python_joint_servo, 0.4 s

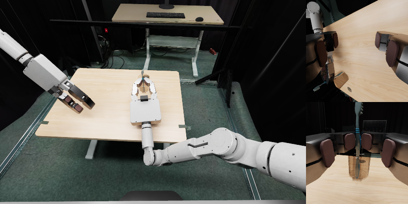R joints -50 115 117 27 -16 -87 -35, 744 50 124, 98 8 18, 9 -100 0, 16. L joints -151 -61 121 -46 102 -108 8, 528 330 118, -19 -57 -80, 25 76 -61, 102. Torso joints 88. Base. Camera 63 -2 682, 67 -1 -74, -1 -100 1
right.servo_j([-0.866, 2.003, 2.034, 0.471, -0.277, -1.513, -0.609])
right.gripper.move(0.016)
left.servo_j([-2.638, -1.070, 2.115, -0.806, 1.777, -1.893, 0.135])
left.gripper.move(0.102)
torso.move(0.088)
base.move(0.000, 0.000, 0.000)

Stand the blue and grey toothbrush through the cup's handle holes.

right.servo_j([-0.877, 2.003, 2.031, 0.444, -0.279, -1.500, -0.603])
right.gripper.move(0.015)
left.gripper.move(0.101)
